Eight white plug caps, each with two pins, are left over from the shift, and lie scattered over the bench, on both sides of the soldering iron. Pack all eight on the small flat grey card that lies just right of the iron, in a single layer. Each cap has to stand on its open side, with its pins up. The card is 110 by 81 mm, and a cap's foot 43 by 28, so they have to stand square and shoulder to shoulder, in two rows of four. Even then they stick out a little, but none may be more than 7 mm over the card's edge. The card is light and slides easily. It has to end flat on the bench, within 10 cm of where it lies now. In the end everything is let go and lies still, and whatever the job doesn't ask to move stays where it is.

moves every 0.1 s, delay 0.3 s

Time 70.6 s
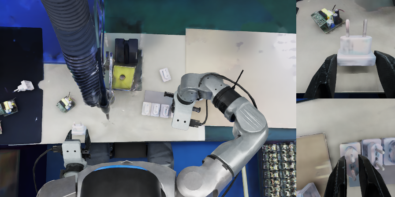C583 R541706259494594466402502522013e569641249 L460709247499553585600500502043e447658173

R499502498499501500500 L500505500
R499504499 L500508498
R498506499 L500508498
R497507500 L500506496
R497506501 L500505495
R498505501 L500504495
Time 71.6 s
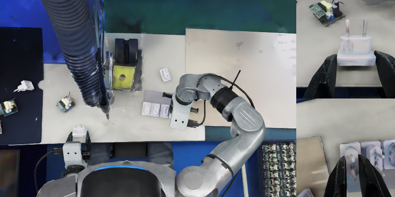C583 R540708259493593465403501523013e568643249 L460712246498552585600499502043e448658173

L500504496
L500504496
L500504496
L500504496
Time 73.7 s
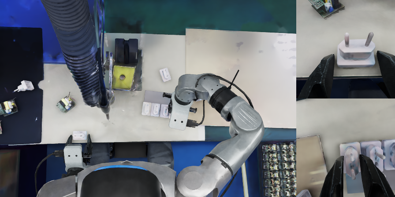C583 R540709259494594465403502523020e568643250 L460714243499554584600500501054e448658172

L500498502
hold
R500497500 L500493495500504500500
R500495500 L501486490500508500500
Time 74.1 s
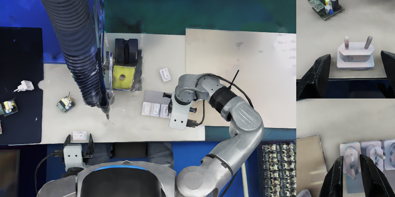C583 R540709259494594465403502523019e568643250 L461714244499553585600500502059e448658172

R499491500 L500485492501513500500
R499487500 L499487498502517500500
R499484499 L497490501501520500500
R499482499 L495491502501521500500
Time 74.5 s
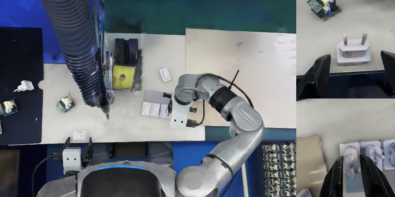C583 R540708259494594466403502523019e568643250 L461711241504554584600500495059e445654172

R499479500500503501500 L494492503501521499500
R499477500499506501500 L493493504501521500500
R501482502499507501500 L492494503500521500500
R501489503499507502500 L492494504500521501500
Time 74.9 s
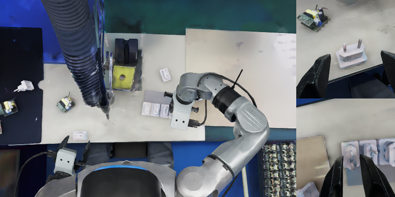C583 R540703259494594466403502523019e569640249 L461707241526553581595499469059e436648176

R511494509499511502500 L492494505501521501500
R519495515498516502500 L492494506502521501500
R524497518497520502500 L492495506502521500500
R525500518497522502500 L491496506501520501500
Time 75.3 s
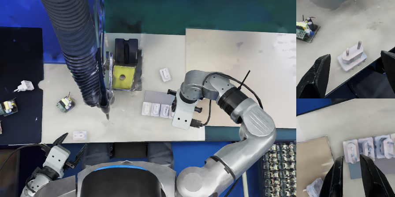C583 R541698259491593465405502531019e571637248 L460705242548553570583498444059e428644183

R525501517498523502500 L491496506501520501500
R524502517498523503500 L492496506501520501500
R521502515498523503500 L492496506502520501500
R520501515498523503500 L492497505501520501500
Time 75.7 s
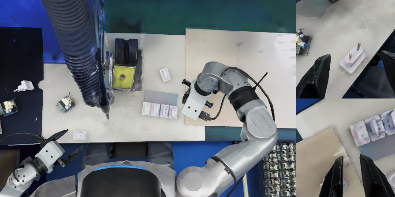C583 R549698265482592466415502552019e572637247 L460704243566553554565498424059e423643190

R518500514498523503500 L492498504501520501500
R515500513499522504500 L492498504501519501500
R511499509500516503500 L492498504501512501500
R510499508500515502500 L492499504500511502500
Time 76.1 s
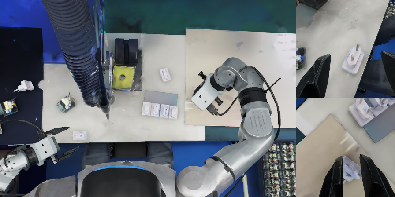C583 R556699269471590469432503573019e571640247 L460703244578552535542498409059e421644196

R509499507500515502500 L493498505501511502500
R508500507499515502500 L493498507502511502500
R508500506499516502500 L493498506501512501500
R509500506499518502500 L493498507502513501500
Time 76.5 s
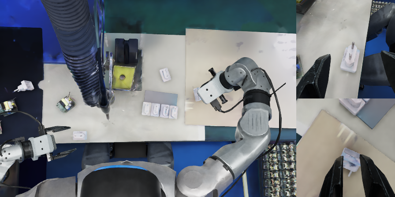C583 R559700272462589474447502585019e571643246 L460702243584551519524497403059e420647201

R508499505500516502500 L493498506502510501500
R508498506500518502500 L493498505501511502500
R507499505500521502500 L494497506501513501500
R504499503500515502500 L494497508502509501500
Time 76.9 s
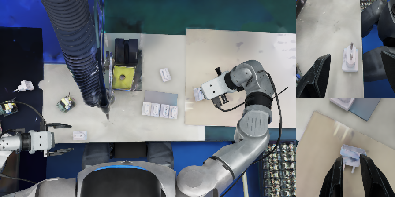C583 R561700273456588480463503593019e571644245 L460702243586551505507497400059e420650205

R502499502500508501500 L494499507501503501500
L494498507
R502499500 L495497510503498501500
R503499500 L495497510503498501500
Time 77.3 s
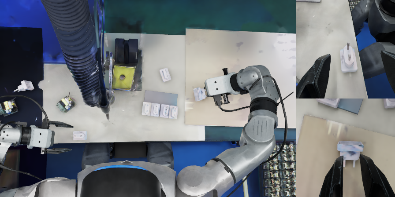C583 R562700274452587488481503598019e574643243 L460702242586550491492497400059e420653208

R503499500 L495497510503498501500
R503500500 L496497509503498501500
L498498505
L499499503
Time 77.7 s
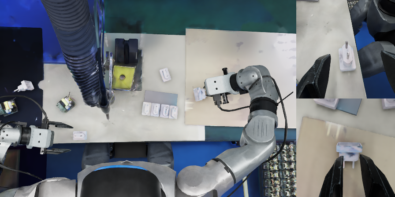C583 R562700275451587489482502598019e574642243 L460702242586550491492497400059e420653208

L499499501
hold
hold
hold
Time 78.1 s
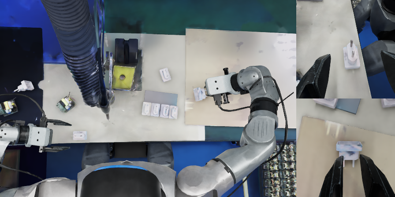C583 R563700275451587489483502598019e574642243 L459701244586551493493498400059e420653208

hold
R497508499500500500540 L506508500500500500474
R495515498500500500540 L510514501500499500474
R494518498500500500525 L511518500499500501486
R494516498500499500506 L509517498
R495513499 L507514498
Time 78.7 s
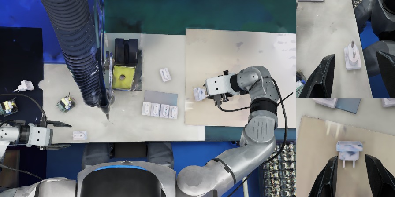C583 R562702274451587490483502599043e574643243 L460702244586551494494500400042e420654208

R496511499 L506512498
R497510499 L505511498499499501500
R497509498 L505510498
R497509498 L505509499
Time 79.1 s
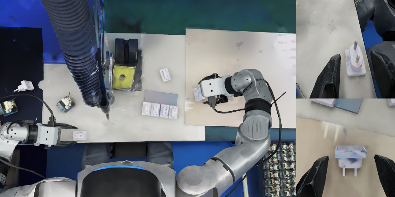C583 R560707274450586490484502599058e572646243 L463707244586551494494499400034e422658208

R497509498 L506509498
R497507499 L504507499
R499504499 L502505498
R499502499 L501503499
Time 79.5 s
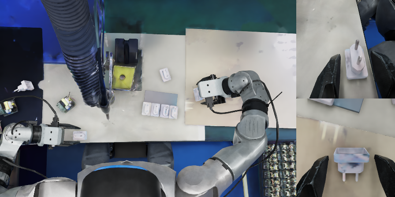C583 R559709274450586490484502599058e572648243 L465709244586551495495499400034e423660208

R499502498 L502502499
R499501498 L502502499
R499501498 L502502499
hold
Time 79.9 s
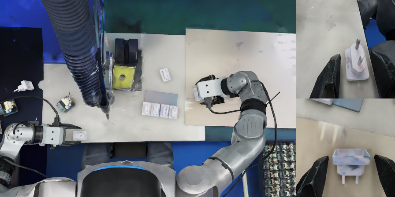C583 R559710274451586490484502599058e571649244 L465710244586552495495499400034e423661208

hold
hold
hold
R500500500500500500460 L500500500500500500466
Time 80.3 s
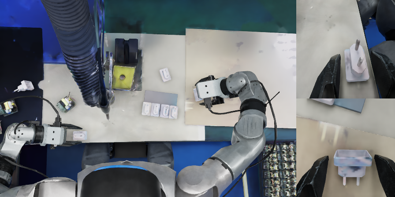C583 R559711273451586490483502598058e571649244 L466711244585552494495498400034e423661208

R500500501500500500460 L500500500500500500466
R500500500500500500460 L500500500500500500481
R500500501500501500460 L500500500500500500489
R499500500500500500460 L500500500500500500489
R500500500500500500460 L500500500500500500489
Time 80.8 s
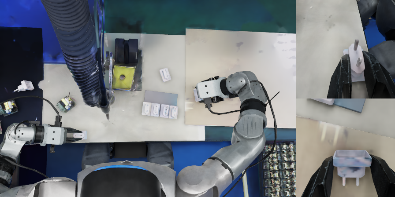C583 R559711273451587490483502599043e571649244 L466711244585552494495498400012e423661208

R501492500501500496490 L501486500500498500490
R501485501502499492490 L502473500500497500490
R498486501502498489490 L510463501501495499490
R496492502502498488490 L518462505502494498490
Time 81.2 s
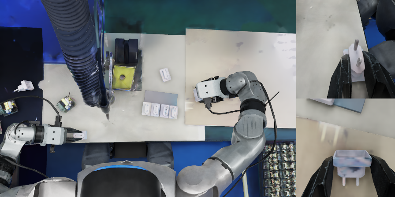C583 R559710273452587490484502599042e572648243 L466711244585552494495498400012e423660208

R500496505502498484490 L529468505502494498490
R503497508503498482490 L537474505502493498490
R503498506503498487490 L528484503501495498490
R504499506503499487490 L529492501501496499490
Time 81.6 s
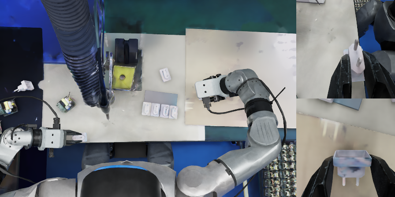C583 R560706274464593492482502598042e575639241 L468700243585553499500497400012e419649206

R504499509504499485490 L533497502501495500490
R503498509504499487490 L529499499500497500490
R504499509504498485490 L529504496499496500490
R504499510505498484490 L530508496499496500490
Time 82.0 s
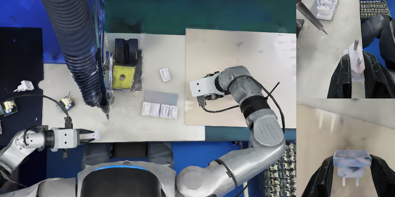C583 R561705276481598494481502598042e575635242 L479695245585552506507499400012e419646206

R502499509504498487490 L524506496
R502500508505498486490 L518511495498498501490
R502500509505497484490 L516514495
R501499509505497488490 L513510496
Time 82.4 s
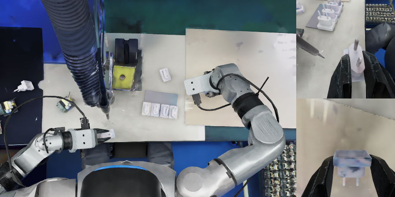C583 R563705278499600497480502598042e574634244 L489696246585551511513500401012e420652206

R501500508505498487490 L509511495500499501490
R501500508505498487490 L506513496
R500500508505497487490 L506511497500499500490
R502499507505498488490e495509506 L504511497499499500490
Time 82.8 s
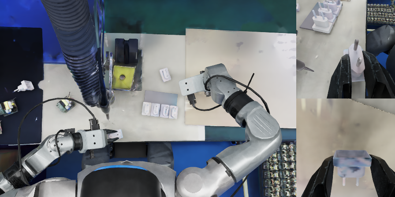C583 R564706280515599501479502598042e572634246 L494700245585552512515499401012e423659206

R500499506505498489490e494509505 L504508497
R499499507506498489490 L504507498
R498498508505498491490 L504505498501500499490
R499501506505498488490 L504505497
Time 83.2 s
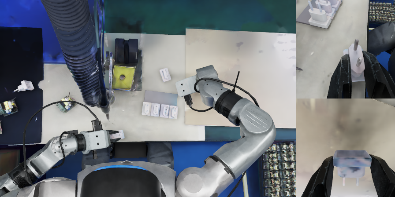C583 R565707281530595504477503597042e570636249 L495704245584553514518498402012e424662206

R499502506506497486490 L504505497501500499490
R499501506506497489490 L504504496
R500498506504498494490 L504501497
R499497505503499498490 L504499497
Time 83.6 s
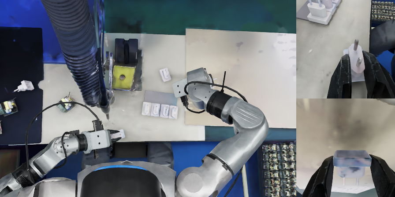C583 R565708281542590508476502597042e567639251 L495707245583553515519498402012e425663205

R497497505 L504498497
R496497506 L504497497
R496498505 L503497497
R497498504 L503497498
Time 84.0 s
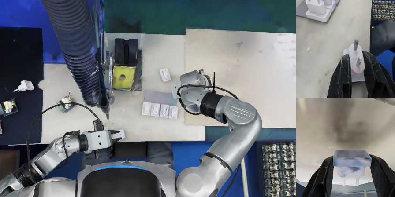C583 R566709281548587510476502597042e565641253 L496709245583554516519498402012e426664205

R497498503 L502498498
R498499502 L501499498
hold
hold
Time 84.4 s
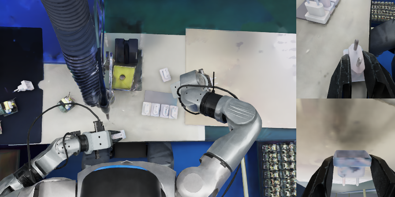C583 R566708282549587512475501597042e565641253 L496708244583553515519499402012e426664205

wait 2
R499505500500500500509 L500502500500499499509
R499509500 L500504500
R498510499 L499506501
R497507498 L499506500
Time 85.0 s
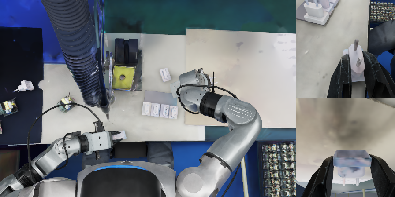C583 R565708283548587513475500597042e565641253 L497708244584552515519498402013e426664205

R497504498 L499504500
R497503497 L500503501
R496504496 L500503501
R495505495 L500504501
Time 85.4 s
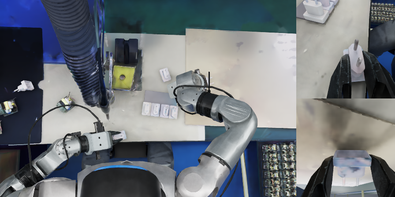C583 R563711283548587513474500597043e563643254 L497709244584552516519498402013e426665204

R494506495 L499504501
R492507494 L499504501
R493507494497498501500 L499503501
R495507494497498501500
